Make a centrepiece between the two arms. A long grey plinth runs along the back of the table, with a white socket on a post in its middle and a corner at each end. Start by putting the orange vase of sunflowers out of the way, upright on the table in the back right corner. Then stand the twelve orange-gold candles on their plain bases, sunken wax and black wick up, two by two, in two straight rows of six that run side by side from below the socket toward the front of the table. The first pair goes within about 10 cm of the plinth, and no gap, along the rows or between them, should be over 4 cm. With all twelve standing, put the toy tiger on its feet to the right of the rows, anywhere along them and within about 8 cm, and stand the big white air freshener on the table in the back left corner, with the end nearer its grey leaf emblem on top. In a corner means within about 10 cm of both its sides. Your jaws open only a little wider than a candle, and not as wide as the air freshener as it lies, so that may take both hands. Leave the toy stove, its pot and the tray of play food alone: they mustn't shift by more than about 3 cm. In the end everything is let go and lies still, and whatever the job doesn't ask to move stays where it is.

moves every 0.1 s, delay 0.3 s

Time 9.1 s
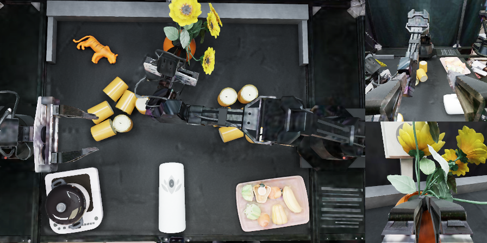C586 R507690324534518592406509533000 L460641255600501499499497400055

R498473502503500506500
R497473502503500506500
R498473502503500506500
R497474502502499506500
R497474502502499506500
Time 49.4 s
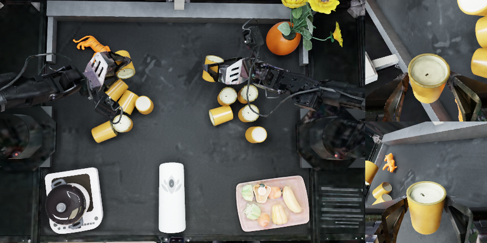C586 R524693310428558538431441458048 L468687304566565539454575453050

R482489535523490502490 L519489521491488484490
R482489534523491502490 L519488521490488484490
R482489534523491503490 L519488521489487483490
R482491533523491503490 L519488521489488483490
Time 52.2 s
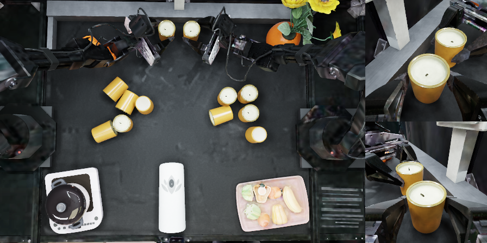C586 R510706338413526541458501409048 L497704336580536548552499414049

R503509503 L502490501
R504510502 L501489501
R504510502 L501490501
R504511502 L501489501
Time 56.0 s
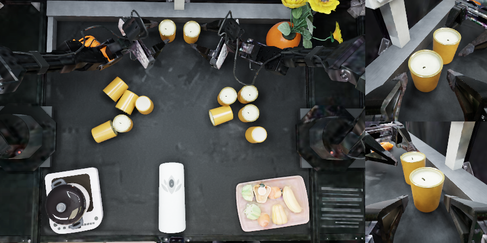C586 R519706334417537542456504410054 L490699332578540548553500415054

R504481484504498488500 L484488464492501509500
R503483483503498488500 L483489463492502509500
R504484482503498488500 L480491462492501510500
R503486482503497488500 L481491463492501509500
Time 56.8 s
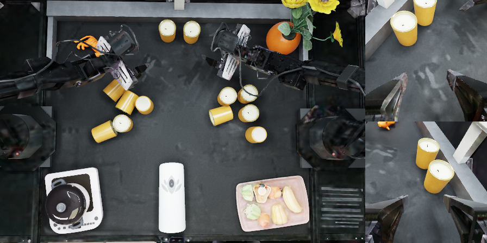C586 R525701322433562541466524409054 L477694310564568537553496415054

R503486480501495487500 L479495461492503511500
R500485482501496489500 L481495463492503510500
R499483483502495490500 L481495463492504511500
R499481482501494489500 L479496462491504512500
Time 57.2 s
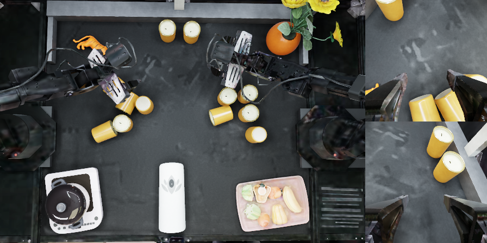C586 R529701314444574537476528407054 L470693298555579528552494415054

R498482485501495491500 L482495466493503510500
R497482483499494490500 L483494466493504511500
R498482481498493488500 L482494464492505513500
R497483485499495491500 L488492471494504510500
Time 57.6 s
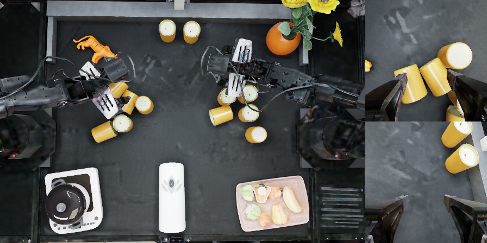C586 R532699307456584533488531406054 L463693286543589517550493413054

R497484483498495490500 L487492470494505510500
R499483481497493488500 L485492467494506513500
R496484486498495492500 L490492475495504509500
R497485484497494491500 L490494475495505510500
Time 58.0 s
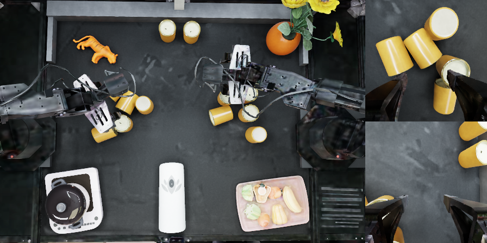C586 R535698301469591527500528404054 L457693275528596507546493412054

R497485483496493489500 L488496475495505512500
R496488486496495492500 L491497478496505510500
R496491484495494491500 L493501481497504512500
R498492484495494489500 L493504483497503514500
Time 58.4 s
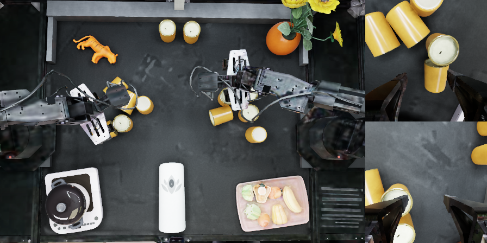C586 R538695294483596520512522403054 L452692266513599499542494409054

R496492487496495491500 L495503485497502511500
R496495488496495491500 L497505490497501511500
R495497491496496491500 L499507494497500511500
R495498491496496492500 L499507495498500511500
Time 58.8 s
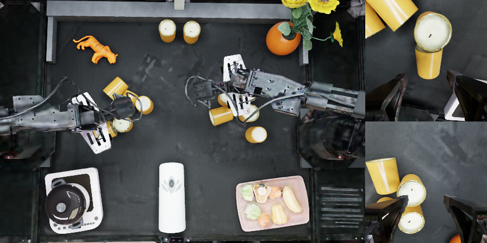C586 R540694289497599513521514403054 L449694261497600495539496408054

R493497493497497495500 L500504496499500507500
R493498496497497496500 L501500497499500503500
R492500497496498495500 L502498497
R493501498496498493500 L502497498
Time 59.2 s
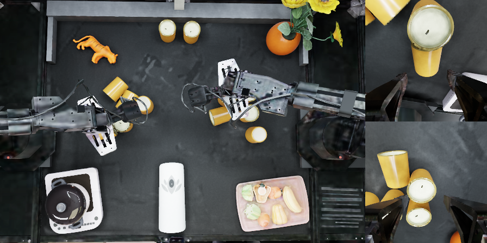C586 R541696286509599508526505404054 L448697259484598492539499408054

R493502499496498493500 L502497498
R492500499497498496500 L501497498
R492497500 L502497498
R491494501 L502497498
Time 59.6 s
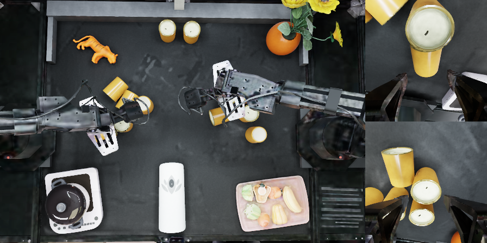C586 R541698285520598503528497404054 L448697259483598491539499408054

R491493501501500503500 L502497498
R491494501 L501497498
R492494501 L502497498
R491494501501500503500 L501497498
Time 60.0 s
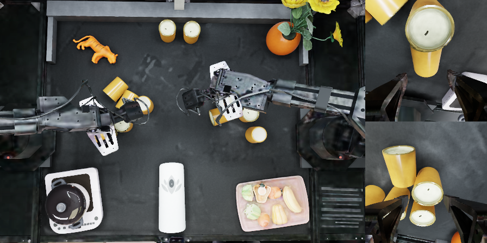C586 R541699284523597501529495404054 L448697259483598491539499408054

R492494501501500503500 L502497498
R491494501500500503500 L501497499
R491494501501500503500 L501497499
R491494501501500503500 L501497498
R492494501501500503500 L501497498
R492494500500500503500 L501497498
R492494501501500503500 L501497498
R492494501501500503500 L501497498
R492493501501500503500 L501497499
R492494501501500503500 L501497499
R492494501 L501497499
R492494501500500503500 L501497499
R492494500 L501497499
R492494501501500503500 L501497499
R492494502501500503500 L501497499
R492494501501500503500 L501498499
R491494501501500503500
R492494501501500503500
R491494501501500503500
R488496491501500503500 L500511500
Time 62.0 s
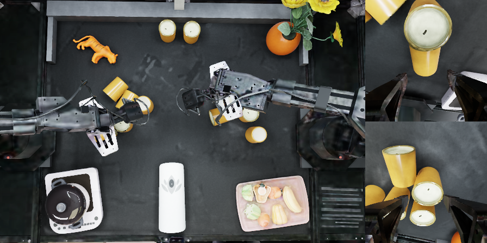C586 R541699284523597501529495404054 L449697259483598491539499408054

R485498482501500503500 L501522501
R483501473500499503500 L498531501
R482503469500498503500 L494534501
R484510470499499503500 L494530501
R486517472498499502500 L494524501
R489518477 L494517501
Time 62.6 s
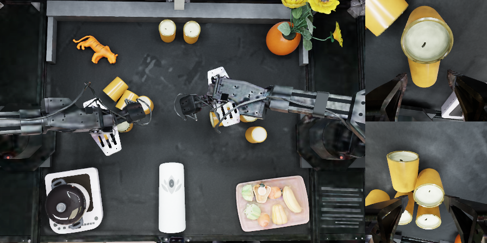C586 R539699279522597503528497404055 L450704259486599492540498408054

R493522479497498500500 L492511501
R496526479497497499500 L493507501
R499529479496497498500 L493506501
R503531479496498496500 L493506501
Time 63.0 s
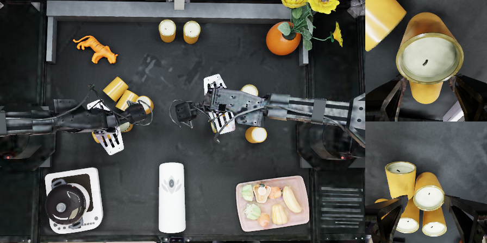C586 R535700277517598505526501404056 L450709259486599492540498408054

R500500500500500500500 L500500500500500500500
R500500500500500500500
R498498496
R498498495
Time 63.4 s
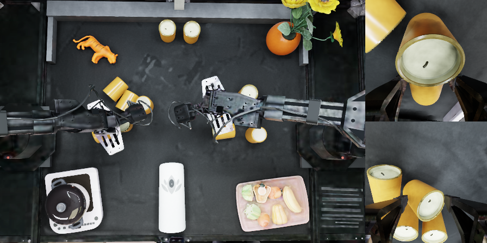C586 R535703277519598505527500404056 L450709259486599492540498408054

R498498497
R497499497
R497499497
R502489490500496500500 L498492500
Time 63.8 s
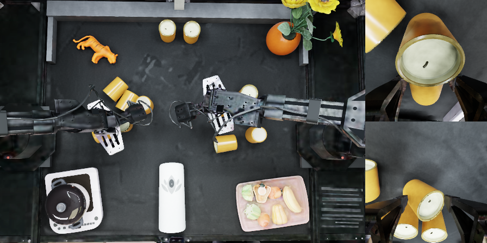C586 R536703277519598505527500404056 L450709259486599492540498408054

R507478483500491500500 L496483500500500502500
R512475476501485501500 L495485500
R513475473501480502500 L495491500500501502500
R514481472501479501500 L497504500
R515485471501478501500 L498514500
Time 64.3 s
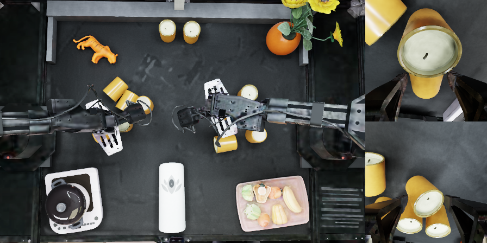C586 R539699272521598507535499406056 L449705259484598492539498408054

R517489471501478501500 L499518500
R517491470501479501500 L496519500
R517494470501479501500 L495514499
R516496470501478501500 L494509499
